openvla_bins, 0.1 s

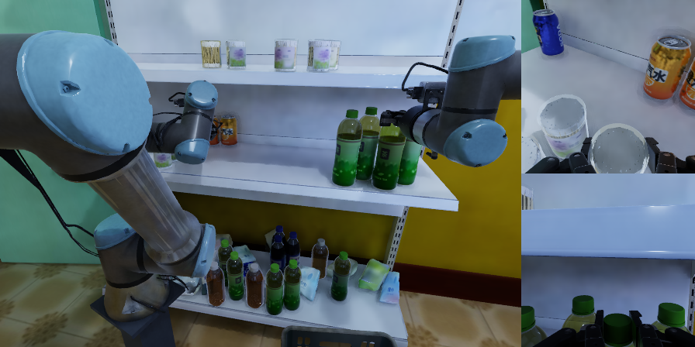R 348 -151 727, 4 -34 94, 100 1 -4, 30. L -230 -102 956, -29 29 91, 92 -16 35, 58. Camera 908, -1 -92 -40

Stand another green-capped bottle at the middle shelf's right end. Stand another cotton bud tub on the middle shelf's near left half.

128 126 128 129 128 128 162 128 128 128 128 128 128 211
